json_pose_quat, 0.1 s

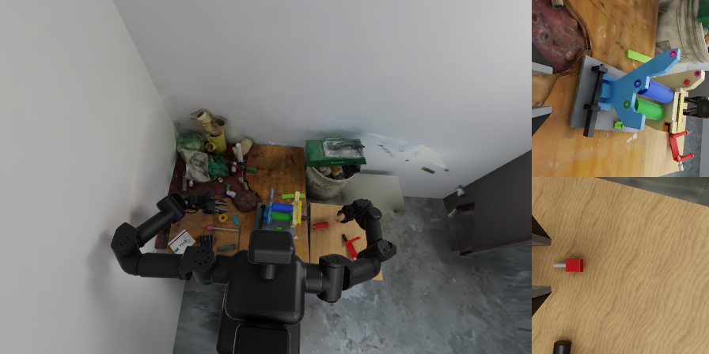R 410 -438 35, -7 24 -97, -92 -39 -2, 37. L 339 251 221, 15 -76 -63, -98 -20 0, 30. Camera -85 14 1424, 47 2 -88, 9 -100 2
{"right": {"position": [0.410, -0.438, 0.035], "rotation": [0.079, -0.827, 0.548, 0.097], "gripper": 0.037}, "left": {"position": [0.339, 0.251, 0.221], "rotation": [0.274, 0.698, -0.571, 0.333], "gripper": 0.030}}

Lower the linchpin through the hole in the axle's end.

{"right": {"position": [0.410, -0.446, 0.035], "rotation": [0.066, -0.822, 0.557, 0.102], "gripper": 0.036}, "left": {"rotation": [0.274, 0.698, -0.571, 0.334]}}
